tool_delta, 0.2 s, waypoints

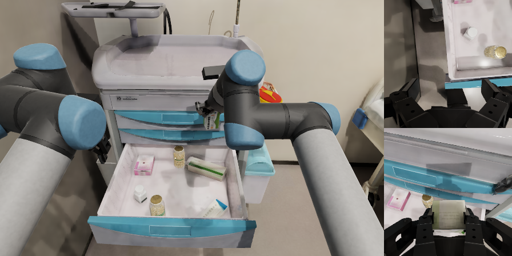R 62 384 648, -16 75 65, 97 0 24, 33. L -279 427 480, 2 99 14, 99 0 -12, 85. Camera 1270, 0 56 83, 100 0 0

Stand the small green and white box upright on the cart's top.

R547511459500503501468 L500500500500500500500
